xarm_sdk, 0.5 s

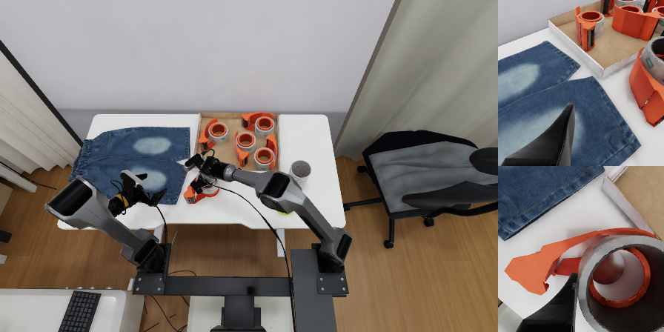R 297 142 91, 24 19 -95, 68 -73 3, 93. L 252 335 153, 71 -50 -49, -58 -81 -1, 99. Camera -163 -19 1061, 48 -1 -88, 0 -100 1
right.set_servo_cartesian([297.3, 141.5, 90.8, 178.3, -17.4, 43.7])
right.set_gripper_position(791)
left.set_servo_cartesian([252.5, 335.5, 152.7, -178.5, -60.7, -37.0])
left.set_gripper_position(842)

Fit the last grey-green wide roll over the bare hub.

right.set_servo_cartesian([302.0, 144.7, 66.1, 180.2, -13.9, 43.4])
right.set_gripper_position(592)
left.set_servo_cartesian([252.5, 335.4, 152.6, -178.6, -60.8, -37.0])
left.set_gripper_position(850)
